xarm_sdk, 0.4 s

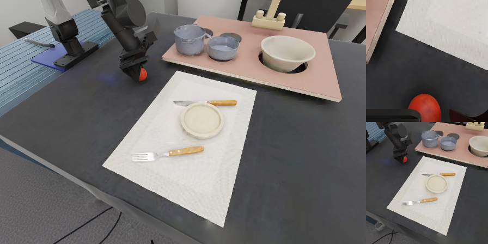R 349 -31 34, 31 14 -94, 39 -92 -1, 74. Camera 702 -397 373, -25 54 -81, 91 41 -2
arm.set_servo_cartesian([349.0, -31.0, 33.6, -179.5, -19.8, 22.9])
arm.set_gripper_position(850)

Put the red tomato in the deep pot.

arm.set_servo_cartesian([346.8, -31.3, 30.2, -179.7, -19.0, 22.6])
arm.set_gripper_position(847)
